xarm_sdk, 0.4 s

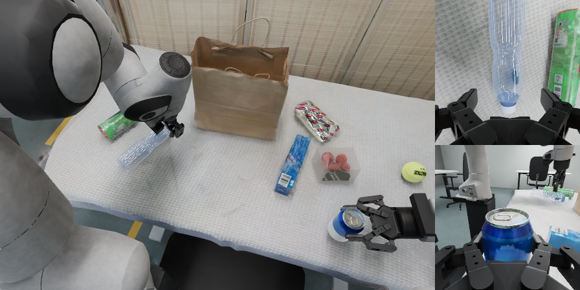R 289 -256 116, -21 95 -22, 97 22 3, 58. L 455 323 98, 14 31 -94, 39 86 34, 85. Camera -15 6 811, 52 15 -84, 28 -96 1
right.set_servo_cartesian([288.5, -256.0, 116.5, 171.4, -77.3, 111.4])
right.set_gripper_position(584)
left.set_servo_cartesian([455.1, 322.6, 98.0, 160.0, -0.1, 155.6])
left.set_gripper_position(849)

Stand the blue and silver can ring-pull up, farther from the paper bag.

right.set_servo_cartesian([287.4, -258.3, 104.6, 179.4, -80.0, 101.8])
right.set_gripper_position(579)
left.set_servo_cartesian([455.2, 322.7, 98.3, 160.0, -0.1, 155.6])
